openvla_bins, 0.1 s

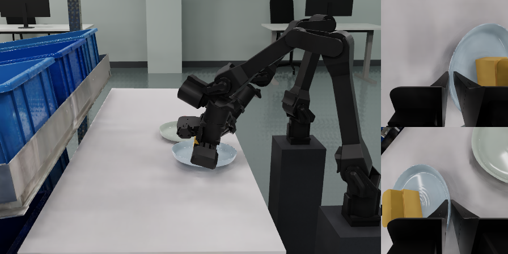R 58 37 1348, -60 79 -7, 18 22 96, 2. L 27 87 1179, -24 77 59, 13 -58 81, 6. Camera 472, 0 -95 -30

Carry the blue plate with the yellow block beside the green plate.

128 129 128 128 128 128 0 128 129 128 128 128 128 0
